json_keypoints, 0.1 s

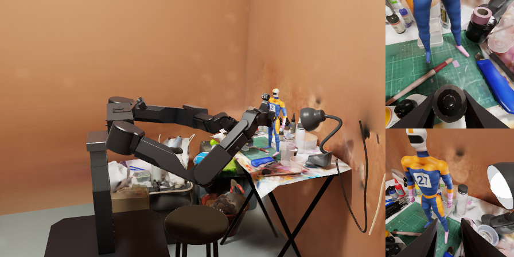R 779 -169 218, 78 58 -23, 60 -80 1, 31. L 718 -67 75, 78 -8 -63, -11 -99 -1, 34. Base. Camera 85 -1721 771, 19 92 -34, 98 -21 0
{"right": {"points": [685.6, -238.6, 245.6, 764.4, -148.9, 217.8, 794.6, -189.4, 218.2]}, "left": {"points": [624.8, -58.1, 150.5, 715.0, -94.3, 75.0, 720.9, -40.4, 75.6]}, "base": [0.0, 0.0, 0.000]}

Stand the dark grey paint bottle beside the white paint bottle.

{"right": {"points": [685.6, -238.5, 245.7, 764.0, -148.2, 217.8, 795.0, -189.9, 218.3]}, "left": {"points": [628.0, -60.4, 137.4, 718.3, -91.4, 61.5, 723.1, -48.5, 62.0]}}
